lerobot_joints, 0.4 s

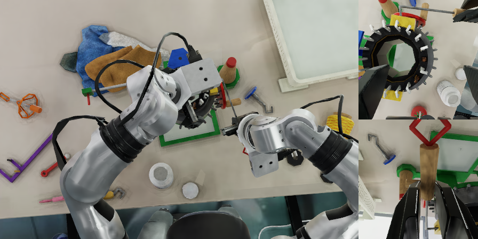R joints -127 -69 99 -7 -7 -54 59, 272 -95 186, 33 10 -94, -31 95 -1, 14. L joints -132 41 -82 24 -56 74 -69, 307 10 258, 14 -40 -90, -94 -34 0, 80. Camera 90 39 927, 26 -1 -96, -4 -100 0
{"right_j1.pos": -127.1, "right_j2.pos": -69.3, "right_j3.pos": 98.6, "right_j4.pos": -7.3, "right_j5.pos": -7.1, "right_j6.pos": -54.0, "right_j7.pos": 59.0, "right_grip.pos": 17, "left_j1.pos": -132.0, "left_j2.pos": 40.6, "left_j3.pos": -82.2, "left_j4.pos": 24.3, "left_j5.pos": -56.2, "left_j6.pos": 74.3, "left_j7.pos": -68.6, "left_grip.pos": 98}

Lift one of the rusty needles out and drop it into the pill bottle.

{"right_j1.pos": -127.6, "right_j2.pos": -68.2, "right_j3.pos": 98.7, "right_j4.pos": -8.9, "right_j5.pos": -5.6, "right_j6.pos": -51.3, "right_j7.pos": 59.5, "right_grip.pos": 0, "left_j1.pos": -132.0, "left_j2.pos": 40.6, "left_j3.pos": -82.2, "left_j4.pos": 24.3, "left_j5.pos": -56.2, "left_j6.pos": 74.3, "left_j7.pos": -68.6, "left_grip.pos": 100}
